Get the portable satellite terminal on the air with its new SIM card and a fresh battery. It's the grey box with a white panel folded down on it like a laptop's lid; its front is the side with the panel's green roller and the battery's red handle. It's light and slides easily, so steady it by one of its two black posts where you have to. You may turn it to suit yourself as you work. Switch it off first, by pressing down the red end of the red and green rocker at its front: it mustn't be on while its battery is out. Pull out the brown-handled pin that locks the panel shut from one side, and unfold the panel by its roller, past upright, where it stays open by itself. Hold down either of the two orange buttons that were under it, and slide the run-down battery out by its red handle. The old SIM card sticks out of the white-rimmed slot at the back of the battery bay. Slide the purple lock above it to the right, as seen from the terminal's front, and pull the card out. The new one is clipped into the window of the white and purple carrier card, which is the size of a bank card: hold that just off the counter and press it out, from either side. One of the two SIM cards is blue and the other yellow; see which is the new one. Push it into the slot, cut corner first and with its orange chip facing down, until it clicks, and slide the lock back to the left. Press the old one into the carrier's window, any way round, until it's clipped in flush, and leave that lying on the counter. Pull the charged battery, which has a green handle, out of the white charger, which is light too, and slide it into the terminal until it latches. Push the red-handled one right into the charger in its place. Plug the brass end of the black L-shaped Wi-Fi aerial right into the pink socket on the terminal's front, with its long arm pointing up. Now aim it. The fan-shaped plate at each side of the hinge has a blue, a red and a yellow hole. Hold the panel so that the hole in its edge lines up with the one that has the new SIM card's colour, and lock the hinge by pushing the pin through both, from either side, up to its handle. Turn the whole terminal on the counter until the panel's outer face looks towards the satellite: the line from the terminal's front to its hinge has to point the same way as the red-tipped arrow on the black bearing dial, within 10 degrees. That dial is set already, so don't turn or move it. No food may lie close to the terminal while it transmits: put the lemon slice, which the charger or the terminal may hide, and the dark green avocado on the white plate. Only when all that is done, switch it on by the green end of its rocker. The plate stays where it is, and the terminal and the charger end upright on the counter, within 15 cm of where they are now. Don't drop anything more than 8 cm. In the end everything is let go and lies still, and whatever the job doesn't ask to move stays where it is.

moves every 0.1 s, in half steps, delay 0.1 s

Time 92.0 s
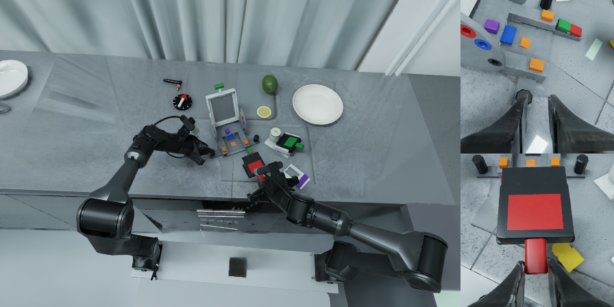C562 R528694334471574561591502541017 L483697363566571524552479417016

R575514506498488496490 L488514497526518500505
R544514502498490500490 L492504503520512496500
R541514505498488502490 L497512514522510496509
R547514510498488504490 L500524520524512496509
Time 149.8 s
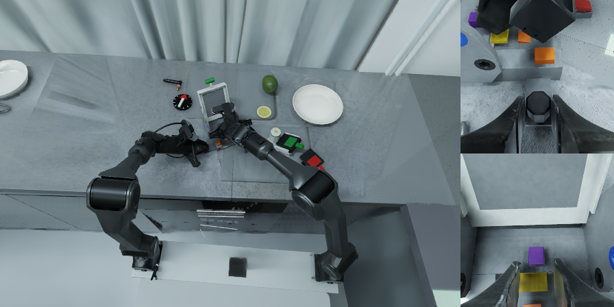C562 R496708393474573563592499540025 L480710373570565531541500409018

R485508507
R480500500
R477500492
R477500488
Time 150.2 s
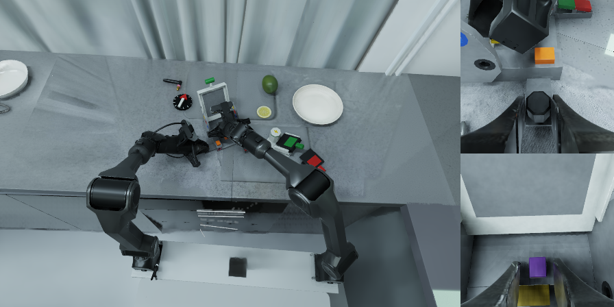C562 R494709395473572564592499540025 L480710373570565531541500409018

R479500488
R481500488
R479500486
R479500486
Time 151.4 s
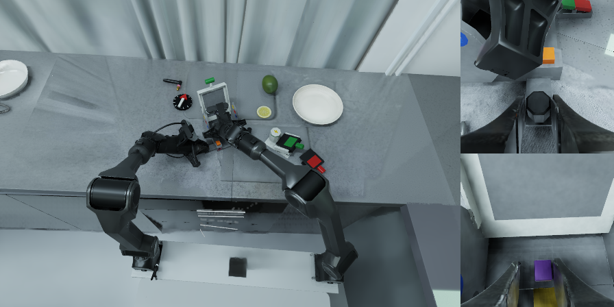C562 R491709394474572564592499539025 L480710373570565531541500409018

R491500491
R491502491
R491502493
R493502493
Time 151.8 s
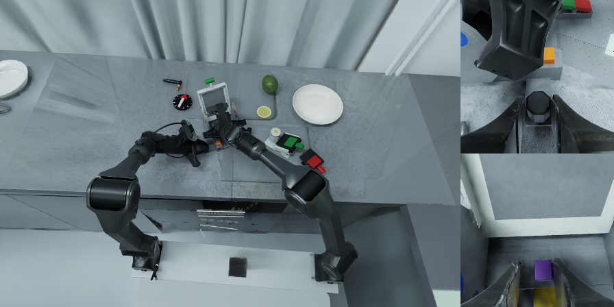C562 R491709394474572564592498539025 L480710373570565531541500409018

R493500493
R493502493
R508496497
R522490500
R525480492 L498502498500500500509
R527466488
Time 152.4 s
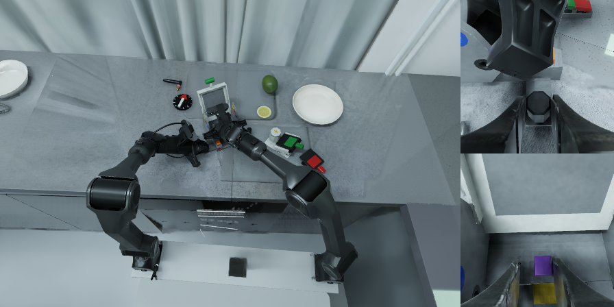C562 R491709394474572564592498540025 L480710373570565531541500409018

R537460483498500502500 L498502500500498500514
R544458478498500500500 L498502498500498500514
R564462471496500496500 L492486495500498498508
R582466467496500494500 L485462493
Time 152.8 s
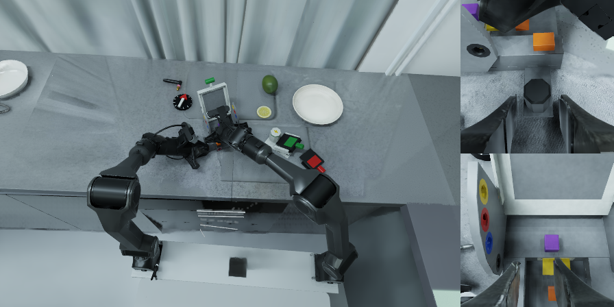C562 R492704386471574561590500544025 L479713372568567531541501409031

R571476480496502494500 L489460493499498494500
R573478482496502494500 L491454493499498494500
R578480475494502495500 L495450492499498492500
R588482467491502493500 L498444494501500492500
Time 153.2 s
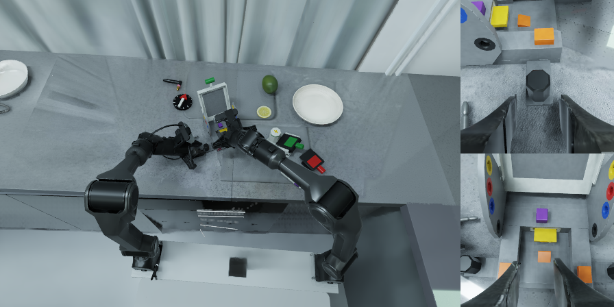C562 R498699379470575558588499547025 L477712371567568531541501409031

R589480464491502493500 L501436494501500492500
R587480463491502493500 L507430489501502494500
R587484461489502491500 L509428487501502494500
R568494478491504493500 L509440491499500494500
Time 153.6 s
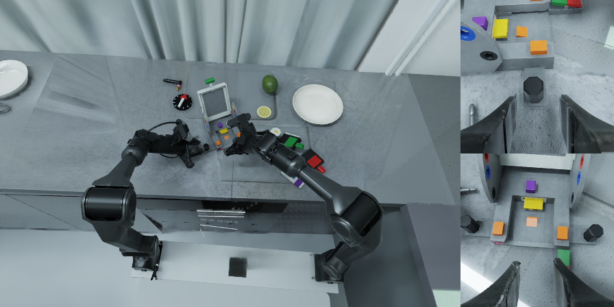C562 R509693368470578554587499550025 L476705370568567530539501408031

R570496478491502493500 L513438491499500494500
R576498474489502493500 L519430488501502494500
R585496465489500491500 L527420486501504492500
R568502478489502493500 L525434488501502492500
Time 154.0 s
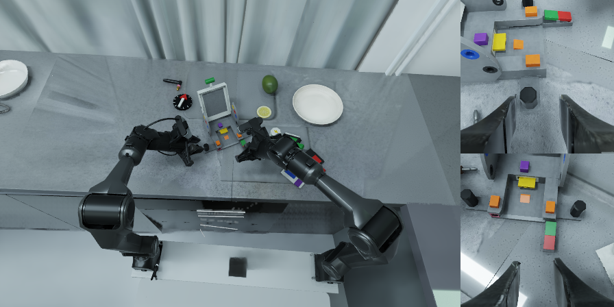C562 R518689360470580551585498553025 L477698368568568529538501407031

R569506480491500493500 L544438496499504494507
R573508480489500493500 L562438503501506494507
R582508473489498491500 L579432507501508494500
R583510479491496491500 L586444515499508492500
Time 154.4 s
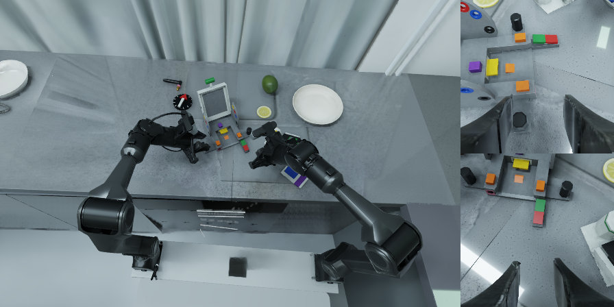C562 R526686355470581549583497555025 L482692367569567526534502406037

R579514483491494493500 L590456521497506492500
R577518489491494493500 L592464522499506494500
R560520495492498495500 L572468520501502494500
R560524503490496495500 L570468524503502494507
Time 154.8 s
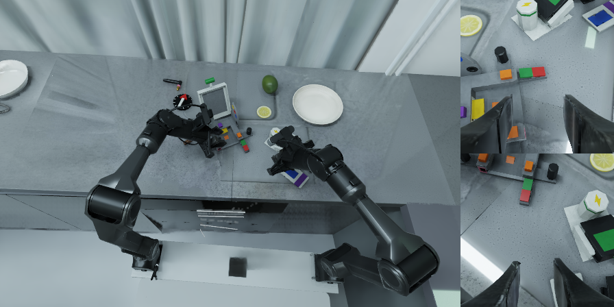C562 R539683349469582548579494561025 L497687368571568518525499403037

R565528509490494497500 L577466532503502492507
R575530510490490497500 L587462535505502492500
R559530509490492497500 L571462530505500492500
R552530526488492499505 L571462530505498492500
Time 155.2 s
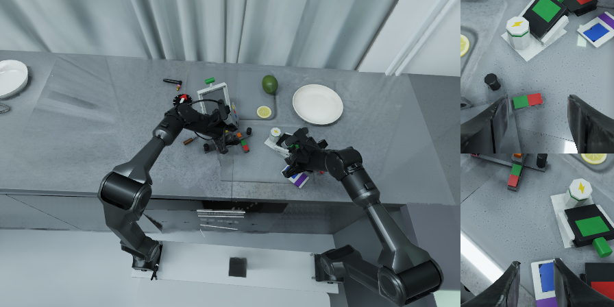C562 R549683348468582547575492566025 L509688371572568512519498402044

R554532542484490501505 L575460536507498491500
R559534553482488502500 L588458539507500491500
R544532546482492504500 L571456532507498489500
R539542555482490505500 L565466533507498489506
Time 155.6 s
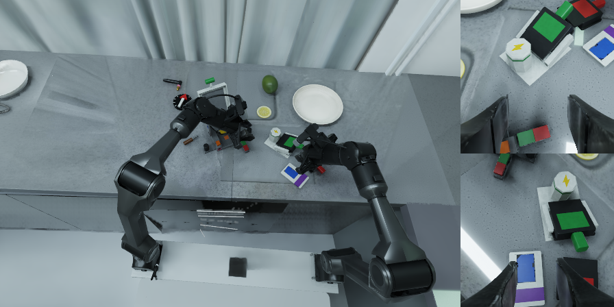C562 R557683352467584544569490571029 L521689376572569510515498401044

R537552563480490506500 L565474535507498489506
R540558569481488508500 L567478538507498489500
R528550552483494509500 L551470528507496489500
R521542534485496509500 L538468523507496489500
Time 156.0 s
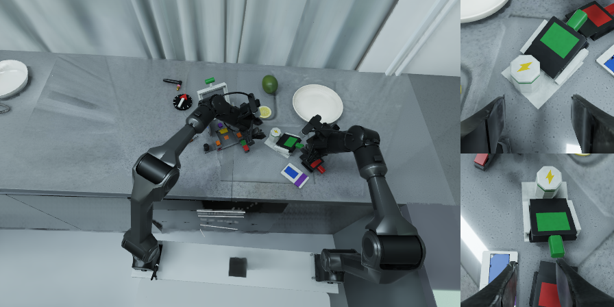C562 R562687360466586539564491576029 L529693380572569507513497401049

R514536525485498511500 L530466520509496487500
R514534521485500511500 L528466520509496487500
R514534519485500511500 L526464518511496487500
R511532515485502511500 L526454518511494485500
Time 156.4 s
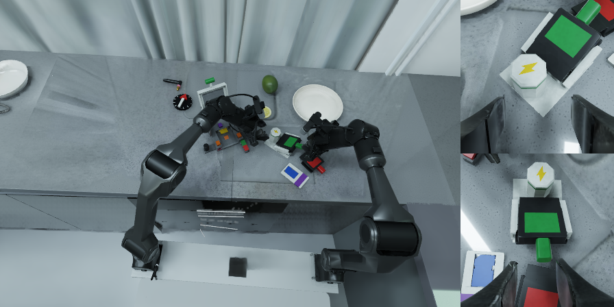C562 R564690365465586536561491579029 L533699382571571505511496401049

R511530511485502513500 L524446518513494485500
R511530509485504513500 L524442518513494483500
R511528509485504513500 L524440518513494483500
R509526509485504513500 L522442518513492485500
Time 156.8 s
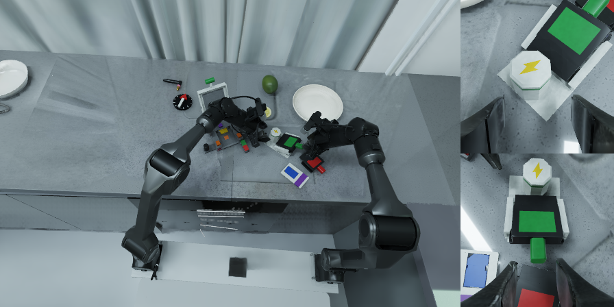C562 R565693366465587535559492580029 L535704383571571503510495401049

R509526509485502513500 L522440518513492485500
R509524507485504513500 L519434514513492485500
R506522503487504513500 L517430515513492485500
R506522501487504513500 L515426513513492485500
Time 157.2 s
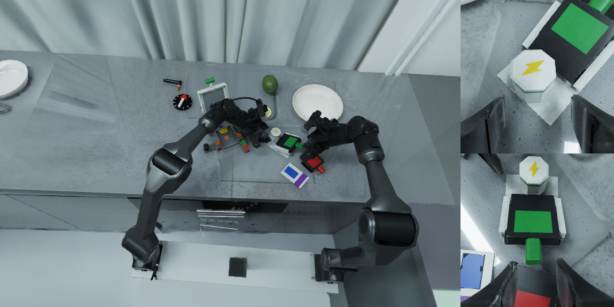C562 R566693368465587534558492581029 L536706384571571503510495401049

R506520499487504513500 L513426513513492485500
R506520499487506513500 L513426513513492485500
R506520499485506513500 L513426513513492485500
R502518500489504511500 L511432509511494485500
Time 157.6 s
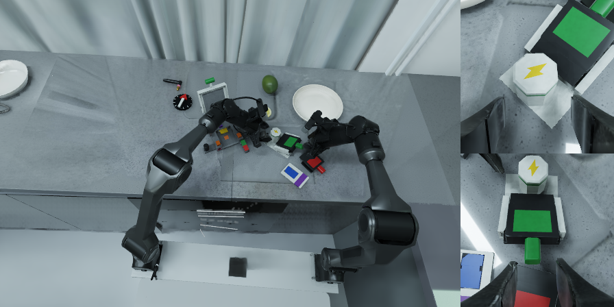C562 R566694368463587533559494580029 L537705385571570505511496401049

R500510498493502507500 L506448505507496489500
L504472502503498494500
L500492502
hold
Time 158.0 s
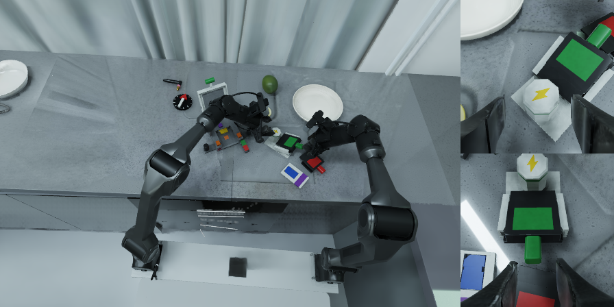C562 R566696368461587530560499580029 L538697386575565509512500401049

hold
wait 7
R494514504498500498500 L506512499
R491526507496502494500 L512522501
R485534509495502492500 L518528500
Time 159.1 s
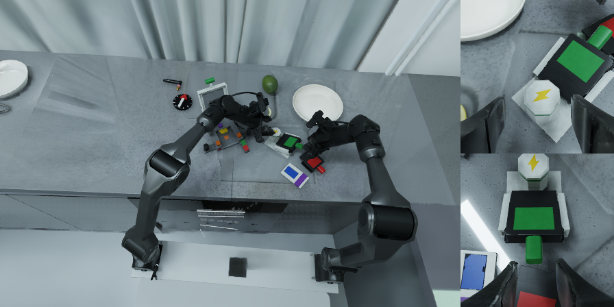C562 R566697368461587529560500580029 L539697386575565510513500401049

R487536511495502492500 L520532498
R493530509497502492500 L518530498
R498522504498502494500 L516528499
R500516502 L514524499
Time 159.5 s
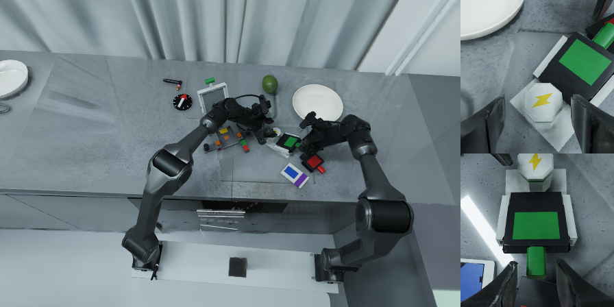C562 R563701369463589527560501580029 L541700386575565510513500401049

R500514502 L514522499
R500512502 L514518497
R502510500 L512518497
R502508500 L512520497
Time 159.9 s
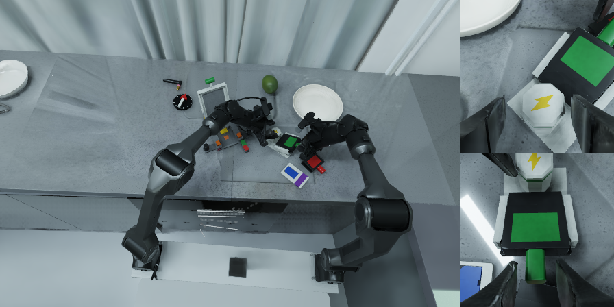C562 R563702370463589527561501579029 L542703386575565510513500401049

R504508498 L510516497
R504506500 L506514498
R502506498 L504510496
R502504500 L504508496
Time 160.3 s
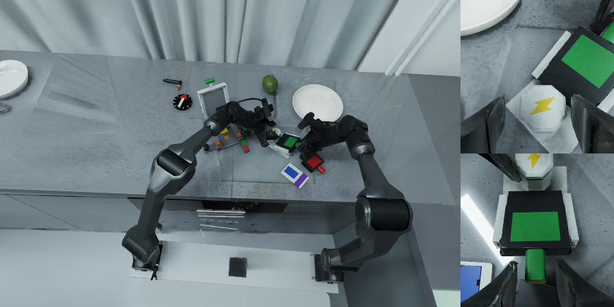C562 R563703370464589527561501579029 L543704386575565510513500401049

L504508496
L502508496
L502506498
L502504498
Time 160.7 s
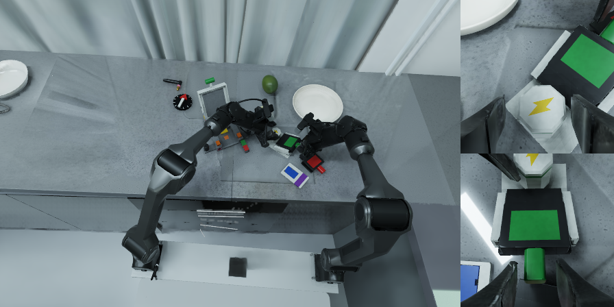C562 R563703370465590527561500579029 L544705386575565510513500401049

hold
hold
hold
hold
R500500500500500500470 L500500500500502500460
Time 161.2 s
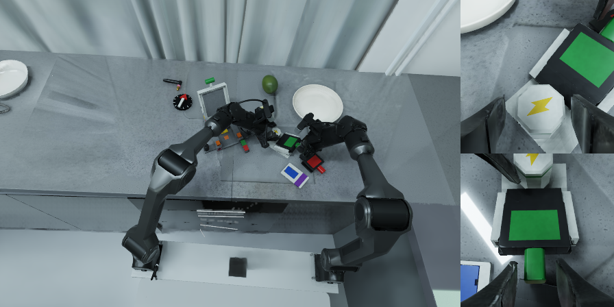C562 R563703370465590527561500579029 L544706386575565510513500401049

R500500500500500500470 L500502500500502500460
R500498500502500500484 L500500500500502500464
R500500500500500500484 L498500500500502500465
R500500500500500500484 L498500500500502500465
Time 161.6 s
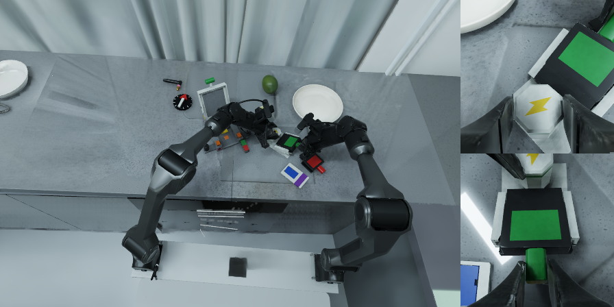C562 R563703370465590527561500579017 L544706386575565509513500401036

hold
R509494491
R521488482
R528482476
R536480473
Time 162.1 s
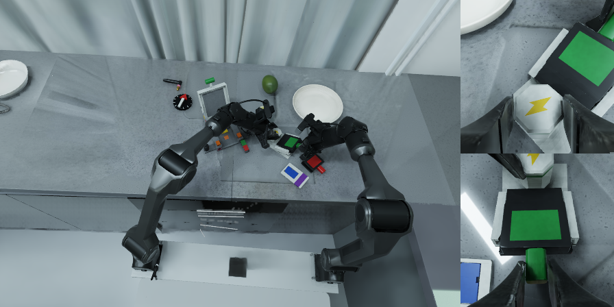C562 R564703368465590527561500579017 L545706385576565508511499401036

R531482481 L493502507
R529482484 L491502511
R525484486 L493500509
R523486484 L496500504
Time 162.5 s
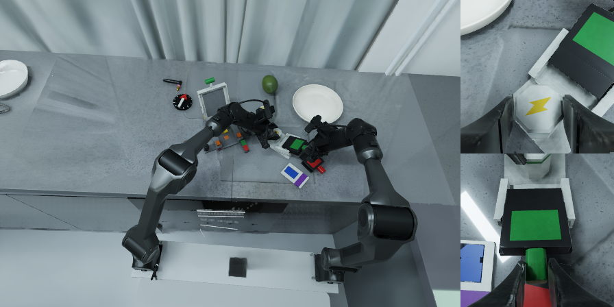C562 R568700365465590527561500579017 L545706385576565508511500401036

R517490489
R515490489
R513490487
R513490485
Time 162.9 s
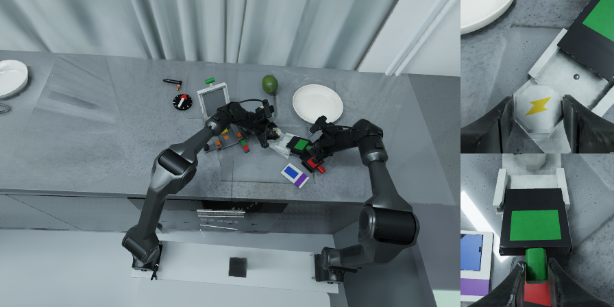C562 R571699364465590528562499579017 L544706386576565508511500401036

R513490485
R511492485
R507494489
R501496492
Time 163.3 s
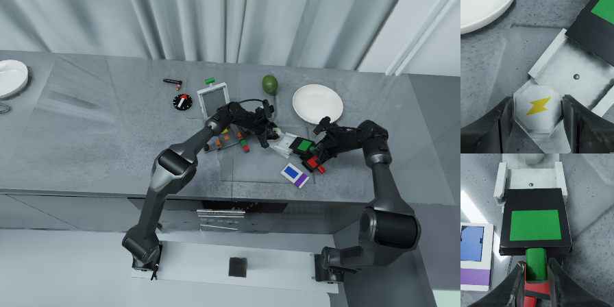C562 R573698363466590528562499579017 L544706386575565508511500401036

R499498494
R498498496
R500498496
R500498496
R498498496
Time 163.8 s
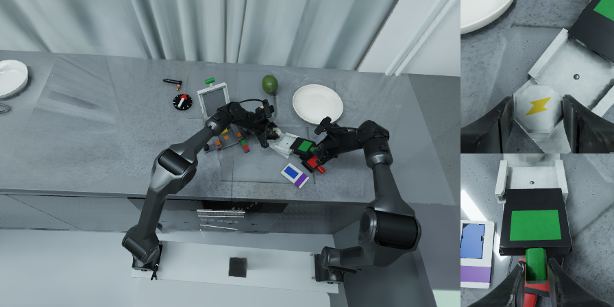C562 R574698362466590528562499579017 L544706386575565508511500401036

hold
hold
hold
hold
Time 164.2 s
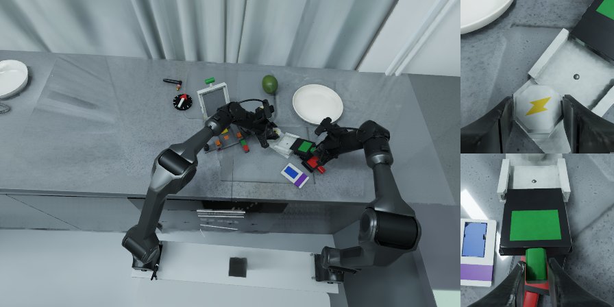C562 R574698362465590527561500579017 L544706386575565508511500401036

hold
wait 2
L502500498500500500516
L502500498500500500516
L500500498500500500514
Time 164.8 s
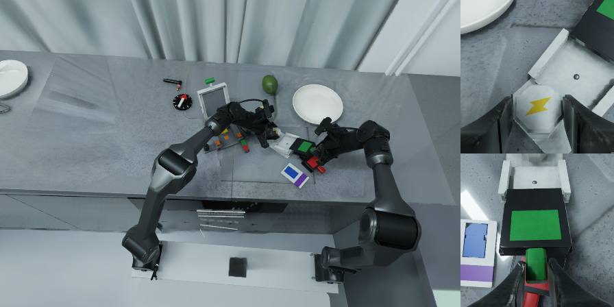C562 R573697362465590527561500579017 L544706386575565508511500401043

hold
hold
hold
hold
L490488499
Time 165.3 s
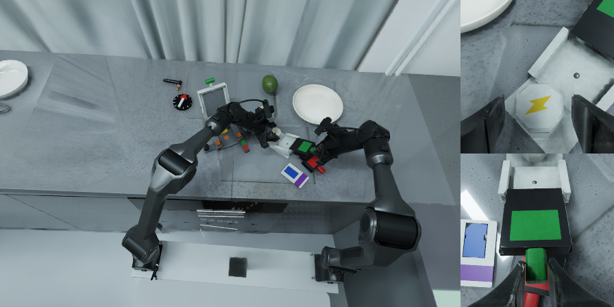C562 R573697362465590527561500579017 L544706386575565508511500401050

L480478498
R500482496509500509490 L476464496
R499464490518502521490 L475454494
R485464465518506521490 L475454488
